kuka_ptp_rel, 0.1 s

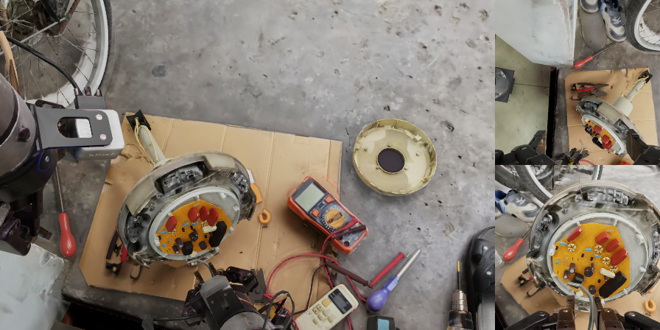R joints -31 -96 -126 -3 87 -176, 434 128 213, 41 57 -71, 81 -58 0, 22. L joints -78 -83 -67 -118 95 93, 410 281 533, 2 9 -100, 98 18 4, 88. Camera 338 9 1035, 36 16 -92, 40 -92 0

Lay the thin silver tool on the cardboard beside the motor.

R: PTP_REL {A1 -0.59, A2 -0.27, A3 -0.39, A4 0.66, A5 0.41, A6 -0.43}
R: GRIP(0.3)
L: GRIP(87.3)
